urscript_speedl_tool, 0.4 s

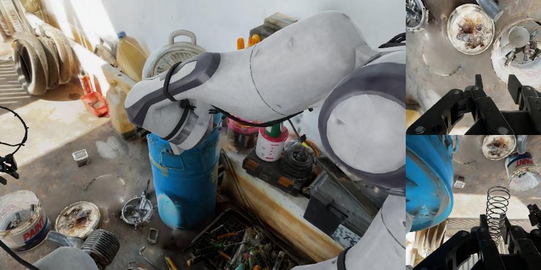R -167 557 625, -57 75 33, -55 -4 -83, 21. L -647 770 612, 17 96 21, -87 25 -42, 38. Camera 1150, 2 67 74, 100 -2 0

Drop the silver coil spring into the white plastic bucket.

speedl(in_tool([-0.024, 0.037, 0.031, -0.22, -0.16, -0.35]), a=5) # right
rq_move(255) # right
speedl(in_tool([0.032, -0.100, -0.062, 0.38, 0.13, 0.18]), a=5) # left
rq_move(148) # left
